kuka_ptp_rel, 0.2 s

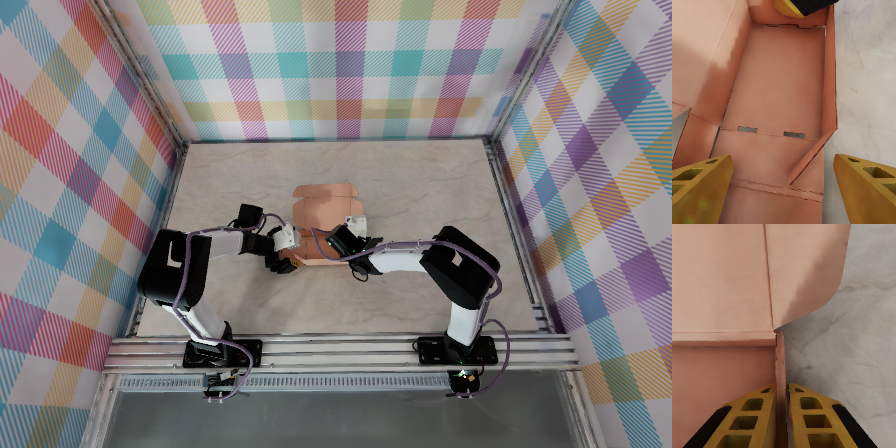R joints 52 105 52 -8 30 42, 309 -47 32, 65 4 -76, 3 -100 -2, 6. L joints -12 97 40 -10 42 60, 284 130 31, 13 -71 -69, -99 -16 -2, 73. Camera -162 0 963, 50 0 -86, -1 -100 -1

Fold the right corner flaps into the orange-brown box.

R: PTP_REL {A1 0.00, A2 -0.03, A3 0.02, A4 -0.05, A5 0.00, A6 0.00}
R: GRIP(0.0)
L: PTP_REL {A1 1.56, A2 -0.40, A3 -2.25, A4 4.03, A5 0.72, A6 -2.50}
L: GRIP(76.1)
